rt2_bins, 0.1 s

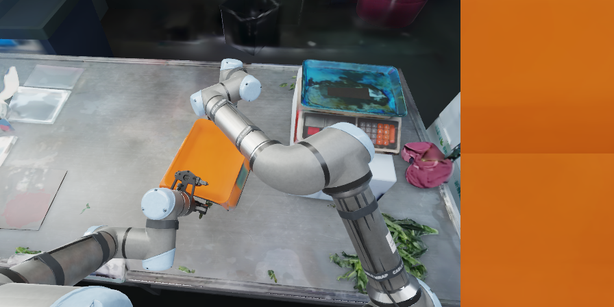R 656 43 66, -44 14 -89, 31 95 0, 49. L 396 128 67, 39 -13 -91, -31 -95 0, 48. Camera 2 -32 956, 56 4 -83, 3 -100 -3

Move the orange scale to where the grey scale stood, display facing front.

0 125 124 129 128 128 120 113 128 132 129 128 128 120 113
